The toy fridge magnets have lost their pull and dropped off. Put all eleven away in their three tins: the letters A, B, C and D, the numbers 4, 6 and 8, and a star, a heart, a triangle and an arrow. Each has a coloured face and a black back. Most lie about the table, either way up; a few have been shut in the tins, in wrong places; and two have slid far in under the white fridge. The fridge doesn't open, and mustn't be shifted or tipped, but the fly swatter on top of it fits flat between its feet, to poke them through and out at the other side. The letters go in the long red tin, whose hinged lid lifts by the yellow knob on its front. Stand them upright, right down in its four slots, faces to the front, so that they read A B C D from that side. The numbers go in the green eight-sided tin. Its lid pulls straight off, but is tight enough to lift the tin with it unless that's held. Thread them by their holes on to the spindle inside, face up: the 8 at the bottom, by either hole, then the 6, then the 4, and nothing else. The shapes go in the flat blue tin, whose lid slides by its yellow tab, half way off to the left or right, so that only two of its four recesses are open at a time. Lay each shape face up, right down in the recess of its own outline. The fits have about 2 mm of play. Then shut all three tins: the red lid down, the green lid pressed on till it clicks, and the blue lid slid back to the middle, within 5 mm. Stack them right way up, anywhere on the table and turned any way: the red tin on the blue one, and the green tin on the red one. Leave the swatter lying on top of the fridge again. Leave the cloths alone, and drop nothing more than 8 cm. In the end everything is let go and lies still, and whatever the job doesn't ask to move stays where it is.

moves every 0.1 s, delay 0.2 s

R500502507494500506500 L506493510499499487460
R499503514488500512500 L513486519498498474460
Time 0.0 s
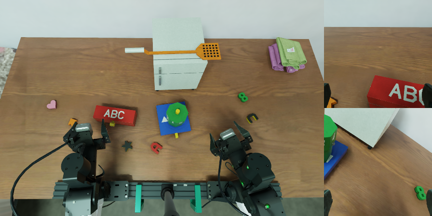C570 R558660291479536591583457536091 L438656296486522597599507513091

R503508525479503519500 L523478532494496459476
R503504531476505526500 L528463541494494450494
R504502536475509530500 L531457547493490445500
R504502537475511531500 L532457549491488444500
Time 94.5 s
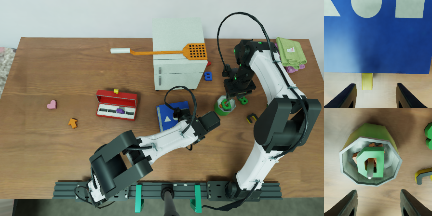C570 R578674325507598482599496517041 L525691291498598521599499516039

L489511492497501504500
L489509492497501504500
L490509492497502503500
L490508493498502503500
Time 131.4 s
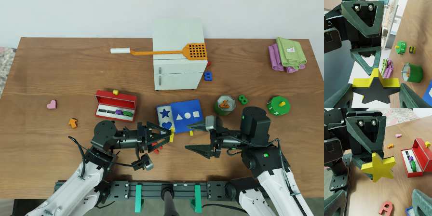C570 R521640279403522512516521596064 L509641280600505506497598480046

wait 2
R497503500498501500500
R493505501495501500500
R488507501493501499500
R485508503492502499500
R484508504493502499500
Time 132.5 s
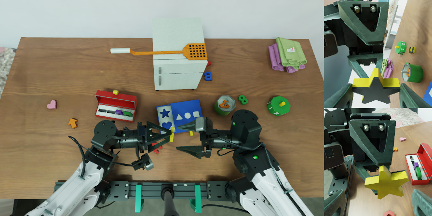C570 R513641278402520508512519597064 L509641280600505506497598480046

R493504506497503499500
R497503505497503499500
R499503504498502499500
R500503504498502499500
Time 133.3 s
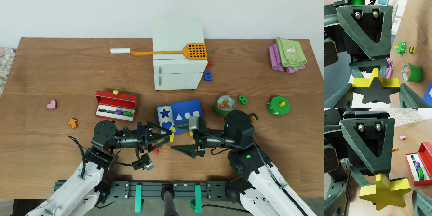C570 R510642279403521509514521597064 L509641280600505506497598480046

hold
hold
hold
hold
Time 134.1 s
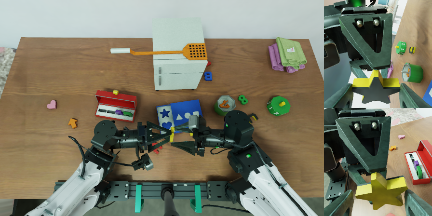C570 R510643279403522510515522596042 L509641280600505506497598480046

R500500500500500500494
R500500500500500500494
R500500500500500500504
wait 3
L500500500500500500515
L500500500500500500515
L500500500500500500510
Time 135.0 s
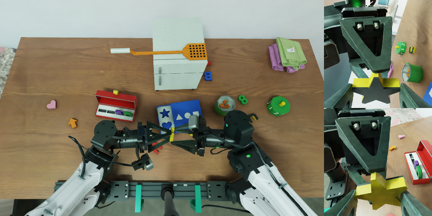C570 R510643279403522510515522596041 L509641280600505506497598480051

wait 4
L499500499
R500498500 L493500497
R500497500501500501500 L487501495500501500500
R505495500502500501500 L478500494502502500500
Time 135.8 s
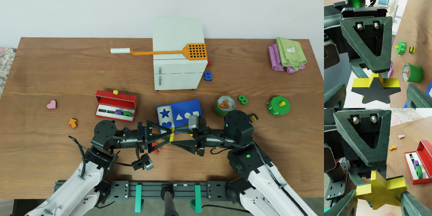C570 R510643279403522510515522596041 L509641280600505506497598479060

R510493499503499501500 L472502492502503500500
R513500506500502496500 L460508499493495501500
R513505514499505492500 L451514506483486502500
R505516532497511482500 L442520515476477503500
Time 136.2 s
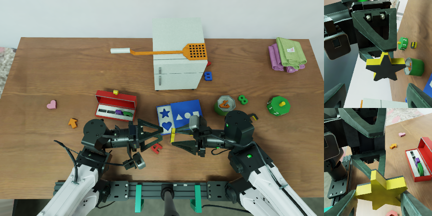C570 R512645279404525510517528595041 L499640282599505511497597477060

R499527547496516472500 L438520521476472504500
R496536556496516462500 L435515526478469505500
R496541557496514457500 L434515529478468507500
R497539559501509453500 L432521531473467506500
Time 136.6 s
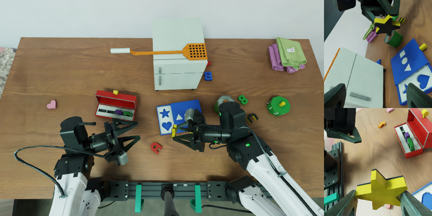C570 R512656287416552512535537586041 L478648288590520540511577437060

R498538560503505451500 L429526530467464505500
R498538560505500449500 L428529528463462503500
R499538561507496448500 L427530525459459500500
R498536557508492452500 L427531523457457498500
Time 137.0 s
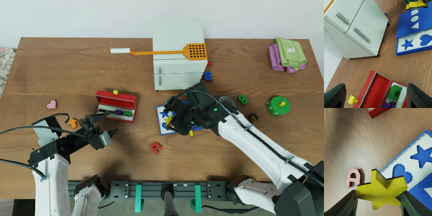C570 R510672301456589505554522581041 L454654298568540561535555425060

R498535553508489456500 L425532523458455497500
R499528538507491473500 L424531522459454498500
R499522524507494487500 L423531521460454498500
R502507513505497496500 L422530520461453499500
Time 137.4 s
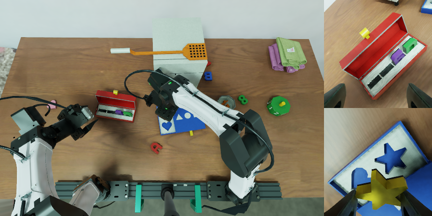C570 R508688314502600503550497586041 L428663309539569561571520432060

R499499510504498499500 L422530518462453500500
R499499507502497499500 L423529516462454501500
R499499506502497500500 L423529516463455502500
R498499506502497500500 L424528517464456504500
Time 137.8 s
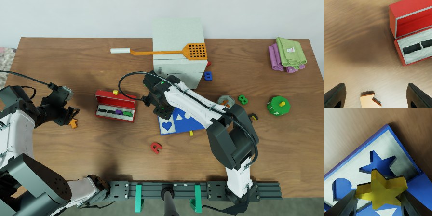C570 R509689315504600505550494586041 L408670317519588544592500460060

R498499506 L424527516465458505500
R499499505 L431527515469463506500
R498499504 L437528515473468507500
R499499503 L461527507482480506500
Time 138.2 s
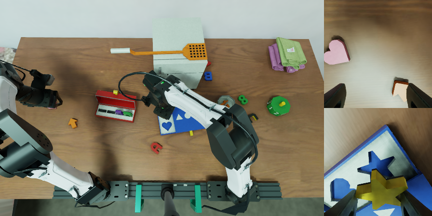C570 R509689316504600506548493587041 L385678325507599513600493499060

R499499502 L479526502491489505500
L493515495495495502500
L496508495497497501500
L497507495497498501500
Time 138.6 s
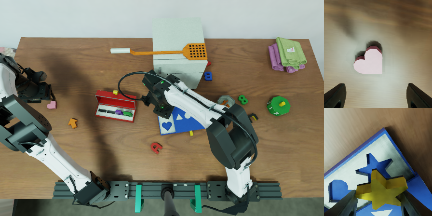C570 R508689316504600507547492588041 L376685328503600501599497514060

L497507495497498501500
L497507495497498501500
L497507496497498501500
L498507496497498500500
L499506497
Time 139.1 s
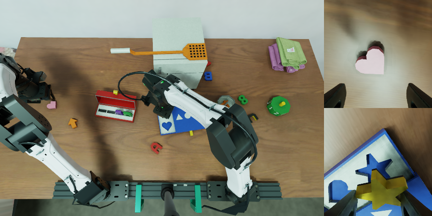C570 R508689316504600507547492588041 L376685328502600500599498515060

L499502498
hold
L499498499
hold
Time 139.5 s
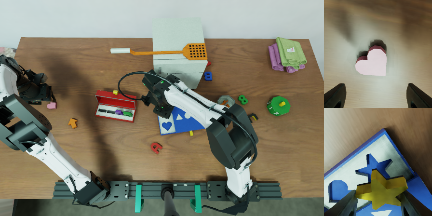C570 R508689316504600507547492588041 L376687327502600498599498516060

hold
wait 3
R498504499
R496507498498499500500
R497512497
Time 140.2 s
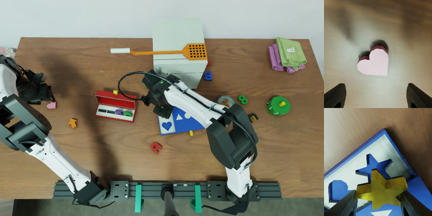C570 R508689317504600507547492588041 L375686327502600498599498516060

R497515496
R497512496
R499510495499499500500
R501508493
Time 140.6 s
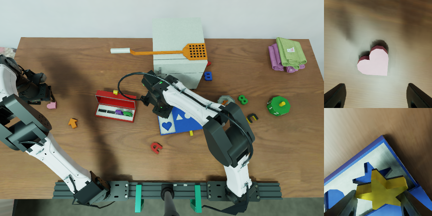C570 R507692318503600508547492588041 L375686327502600498599498516060

R502508491
R503508489497499499500
R503507489497499499500
R503507489496499499500
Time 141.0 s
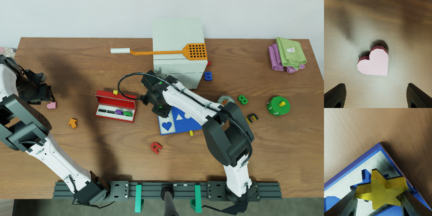C570 R506692319502600509547491588041 L375686327502600498599498516060

R503506489497499499500
R502504491
R501502494
hold
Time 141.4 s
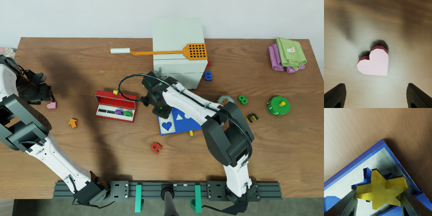C570 R507694317504600507547492588041 L375686327502600498599498516060

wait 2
R500498500
R500498500
R500498501
R499497502
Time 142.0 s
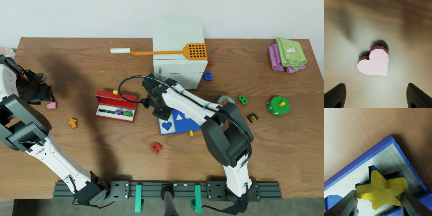C570 R508695316504600506547493588041 L375686327502600498599498516060

R499497502
R499497502
R499497502
R499497502
R499497502
R499497501
R499497501
R499497501
R499497501
R500497501
R500499501
R500500501500500500500
hold
R500502500
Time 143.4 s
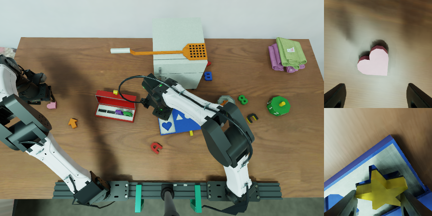C570 R507694316504600506546493588041 L375686327502600498599498516060

R502502499499501499500
R503502498498501498500
R504503496497500497500
R505503496497501497500
R504503497497501498500
R504503497498500498500
R503503498
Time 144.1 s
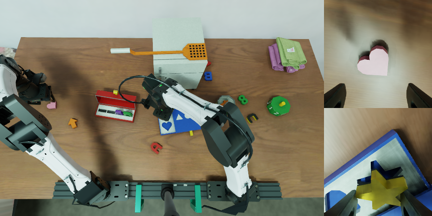C570 R508694315505600504546494588041 L375686327502600498599498516060

R503503499
R503504499
R503505498498501498500
R503506498498501498500
R504507498497501498500
R503507498498501498500
R503507499498501498500
R503507499498501498500
R503507499498501498500
R503507499498501498500
R503507499
R502507500
R502507500
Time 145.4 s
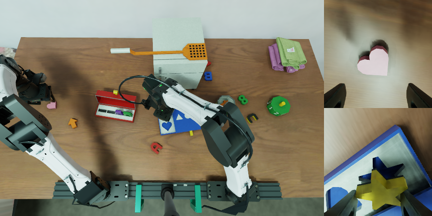C570 R509695314506600503546494589041 L375686327502600498599498516060

R502505500
R502504500
R502504500
R501504499
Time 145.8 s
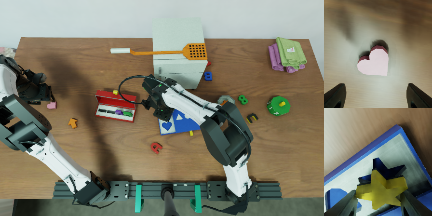C570 R509695314507600502546495588041 L375686327502600498599498516060

R501504499
R502504499
R502504499
R502502498
R501500498
R501498499
R500495500501500500500
R499493501
R499490501
R499489501501500502500
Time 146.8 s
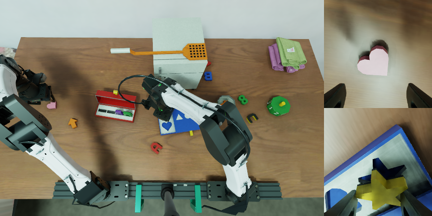C570 R509695314507600502546495588041 L375686327502600498599498516060

R497488503502500503500
R496485504503500503500
R495481505504499503500
R494475507505500504500
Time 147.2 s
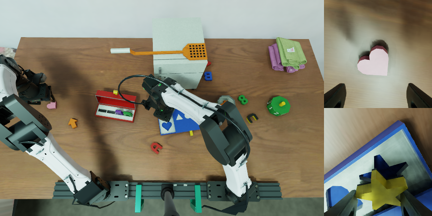C570 R509695314508600501546495588041 L375686327502600498599498516060

R493469509506500505500
R492467509506500505500
R492467509506499505500
R493475508506499505500
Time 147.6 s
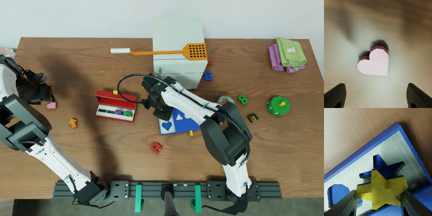C570 R509692315508600501546495588041 L375686327502600498599498516060

R494483507506500505500
R495488505505500504500
R497492503505500504500
R499492502504500503500
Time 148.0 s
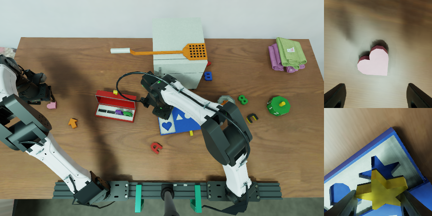C570 R508692316506600503547494588041 L375686327502600498599498516060

R501491499502500502500
R500489499502500502500
R500489499502499502500
R500489500503499502500
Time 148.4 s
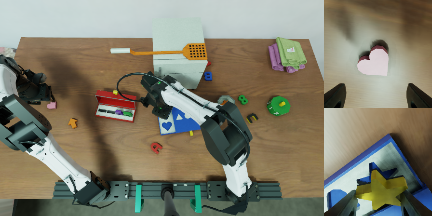C570 R507693316506600504547494588041 L375686327502600498599498516060

R500489500503500502500
R500488500503500502500
R499487501503500502500
R499491502
R500496501
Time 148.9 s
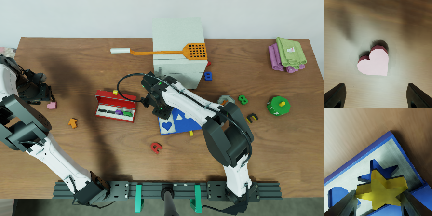C570 R507690316504600506547493588041 L375686327502600498599498516060

hold
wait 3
R500507499
R500512499500499500500
R500513499
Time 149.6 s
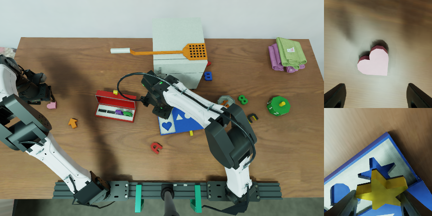C570 R507690316503600507547492588041 L375686327502600498599498516060

R500512499
R500510499
R501510498
R501509498
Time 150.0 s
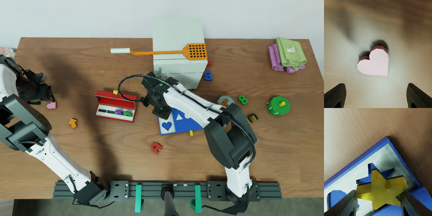C570 R507692317502600508547492588041 L375686327502600498599498516060

R501509498
R501509498
R501509498
R501508498
R501508498
R501507498
R500504499
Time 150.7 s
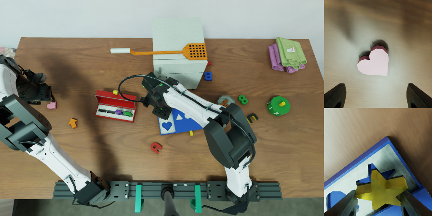C570 R507693316503600507547492588041 L375686327502600498599498516060

hold
hold
hold
hold
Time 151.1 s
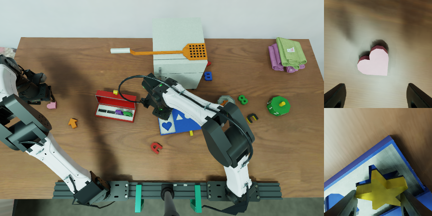C570 R507694316503600506546493588041 L375686327502600498599498516060

R500500500
R500501500
R500503500
R500504500
R500505500
R501505499499500499500
R501504498
R501502499
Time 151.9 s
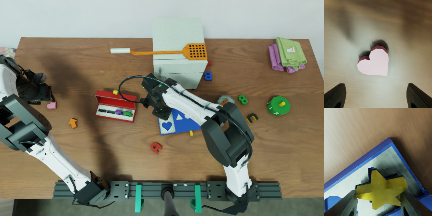C570 R507695316503600507546493588041 L375686327502600498599498516060

R501500498
R502500498499500499500
R503500496498500498500
R504500495
R505500495498500498500
R505500495497500498500
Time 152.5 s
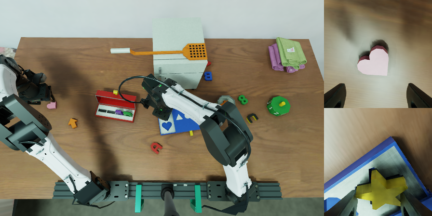C570 R508696316505600505546493589041 L375686327502600498599498516060

R505500494497500498500
R504500496
R504500496
R505500496
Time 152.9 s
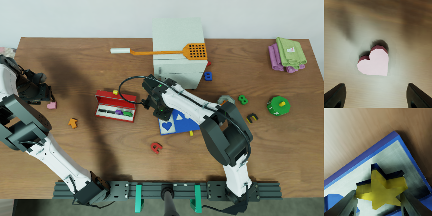C570 R508696315505600504546494589041 L375686327502600498599498516060

R505501496498501498500
R505502496498501498500
R505504496497501497500
R505504495497501497500
R505504496497501498500
R504503497
R504502497
R504502497
R504502497
R504502497
R503501498
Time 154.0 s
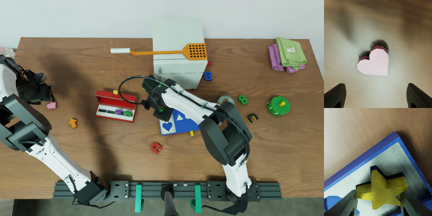C570 R509696314507600503546495589041 L375686327502600498599498516060

R502501499
R502501499
hold
hold
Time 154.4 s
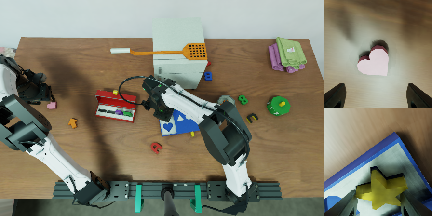C570 R509696314507600502546495589041 L375686327502600498599498516060

R500501499500500499515
R500501500500500499515
R500500501500500500510
R497497504
R497498503
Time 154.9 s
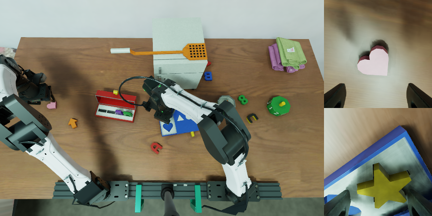C570 R510697313509600500546496589056 L375686327502600498599498516060

R497498503
R497498503
R498498502
R498497502
R499498502
R499498502
R498498502
R498498502
R498498502
R499498502
R499498502
R499498502
R498498501
R498498501
R499498501
R499498501
R499498501
R499498501
R500498501
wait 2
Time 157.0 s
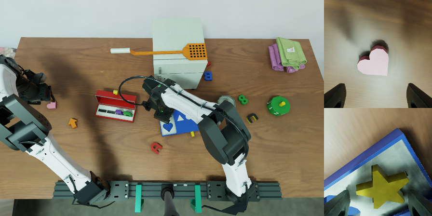C570 R510697313509600500546496589056 L375686327502600498599498516060

R499489501501500500500 L497510499500502500500
R498478502502500501500 L495519498499504500500
R498465503 L497528497498504499500
R499456501 L501537494497503498500
R499457502502500502500 L504537494496502497500
